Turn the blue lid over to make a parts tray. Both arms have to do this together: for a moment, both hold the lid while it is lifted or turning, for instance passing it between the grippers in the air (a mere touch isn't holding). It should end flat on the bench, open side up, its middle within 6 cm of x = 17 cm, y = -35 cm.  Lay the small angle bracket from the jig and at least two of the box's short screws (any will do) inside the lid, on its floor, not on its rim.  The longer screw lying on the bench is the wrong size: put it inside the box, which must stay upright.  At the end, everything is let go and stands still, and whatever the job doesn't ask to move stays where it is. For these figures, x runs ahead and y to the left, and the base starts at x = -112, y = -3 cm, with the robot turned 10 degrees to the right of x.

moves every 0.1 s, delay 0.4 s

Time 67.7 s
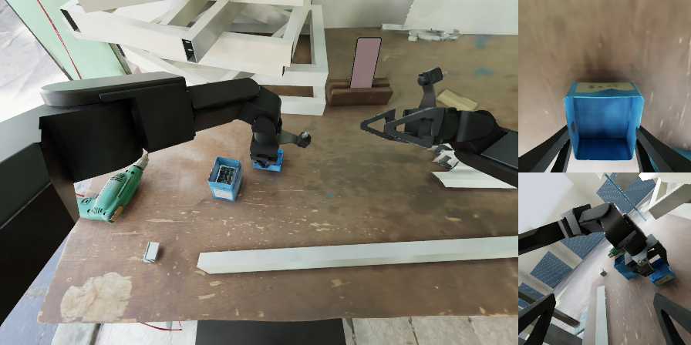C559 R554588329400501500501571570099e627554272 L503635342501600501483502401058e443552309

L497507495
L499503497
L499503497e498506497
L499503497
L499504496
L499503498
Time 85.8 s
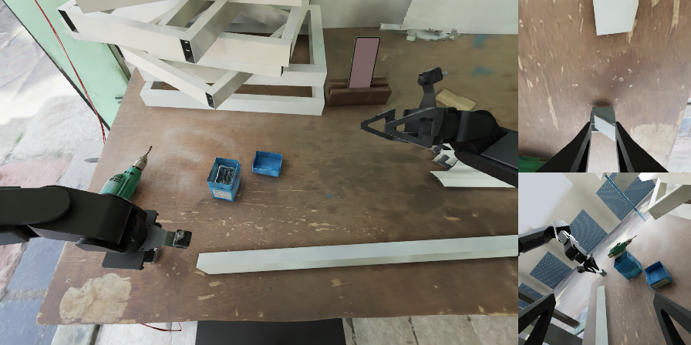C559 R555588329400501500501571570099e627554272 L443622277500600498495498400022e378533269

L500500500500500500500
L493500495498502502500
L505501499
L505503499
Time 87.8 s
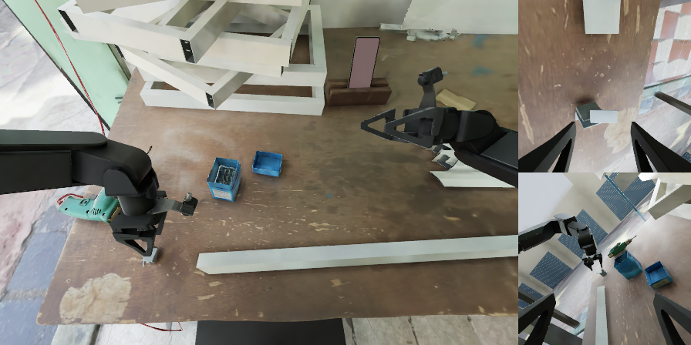C559 R555588329400501500501571570099e627554272 L443622280499587451504452413055e387533282

L503512492
L502512491
L502513491
L502512491
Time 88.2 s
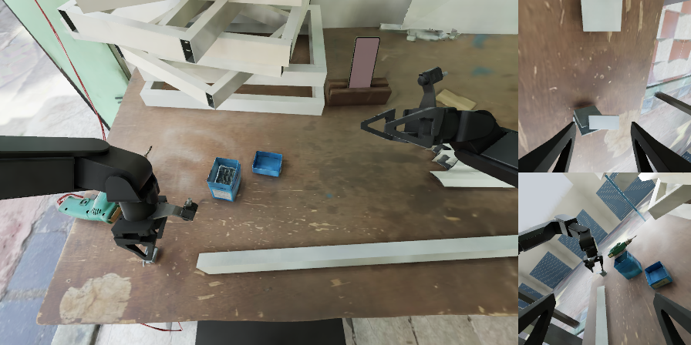C559 R555588329400501500501571570099e627554272 L443625278499587451504451413055e387535282

L502510492
L503508495
L503508494
L503508494
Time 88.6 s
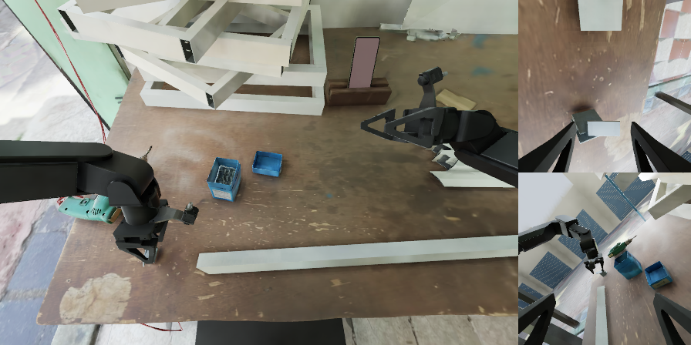C559 R555588329400501500501571570099e627554272 L443627277499587450504450413055e388536282

L503507494
L502507494
L502507494
L502507494
L502507494
L502507494
L502506496
L501503498
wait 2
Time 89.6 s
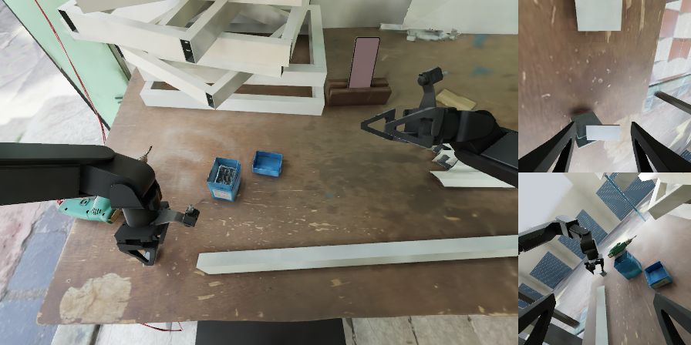C559 R555588329400501500501571570099e627554272 L443628276498586450503450414055e388537283

hold
L500503499500500500491
L499504499500500500491
L499503499500500500495
hold
L500500500500500500479
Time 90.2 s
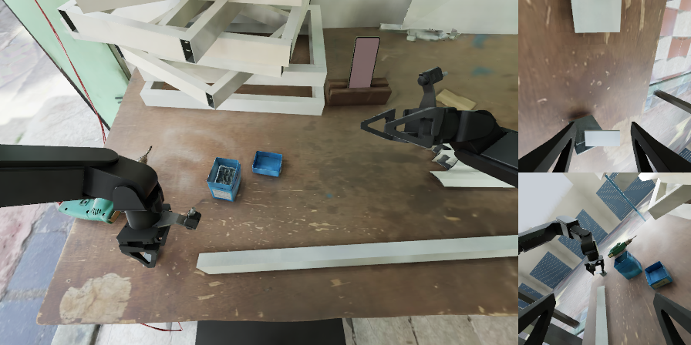C559 R555588329400501500501571570099e627554272 L443629275498586450503450414051e389538283

L500500500500500500479
L500500500500500500490
L500500500500500500494
L500500500500500500494
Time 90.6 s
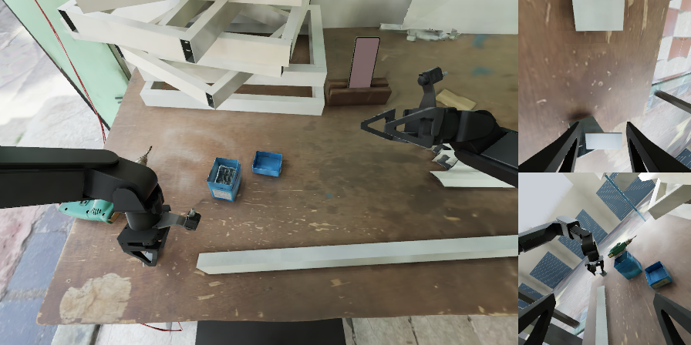C559 R555588329400501500501571570099e627554272 L443630275498586450503450414035e389538283

L500500500500500500494
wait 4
L500494501
L500488503500500500504
L501483505500500499490
L500481506
L504471517502500499504
L506463524502501498500
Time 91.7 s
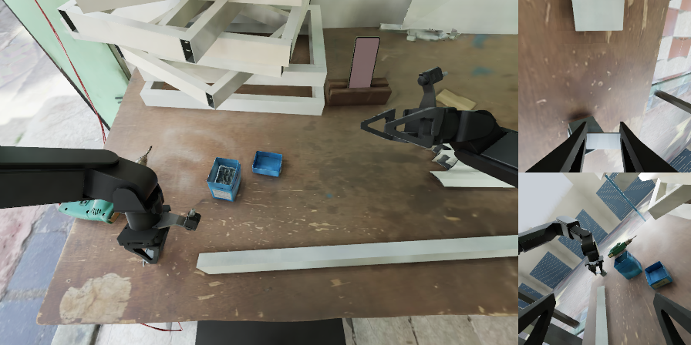C559 R555588329400501500501571570099e627554272 L443630275498586449503449414032e389538283

L513468529506508494500
L522477530507514491500
L527482528507517491500e521488524
L531483532508517491500e524488526
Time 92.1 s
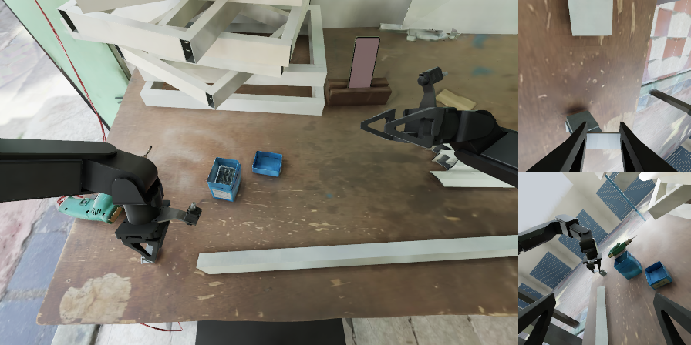C559 R555588329400501500501571570099e627554272 L444624277497585447503447415032e389536284

L526481534508516492500
L525484531507516492500
L527483533507516492500
L529482535508515492500
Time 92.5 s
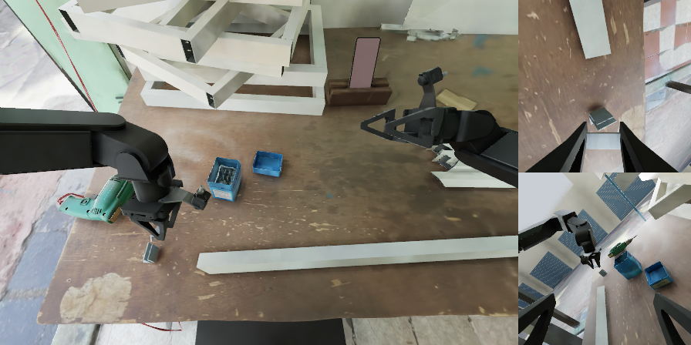C559 R555588329400501500501571570099e627554272 L452616286498588453480453414032e394532290

L528482535508515493490
L528481533507516493504
L528481533508516493500
L529480533508516493500
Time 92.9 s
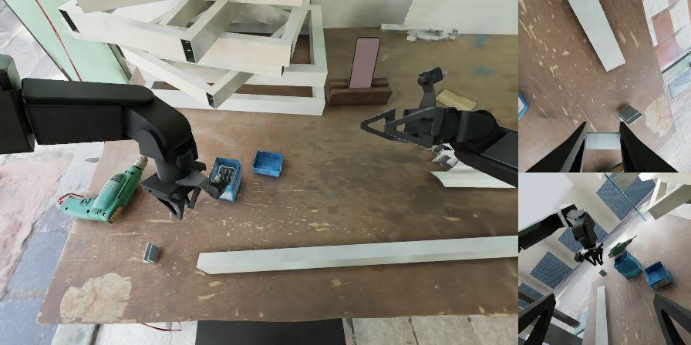C559 R555588329400501500501571570099e627554272 L462612295497591459454463419032e403531298

L529480532507516493490
L530481531507516494504
L530485529506516494500
L529488527506516494500
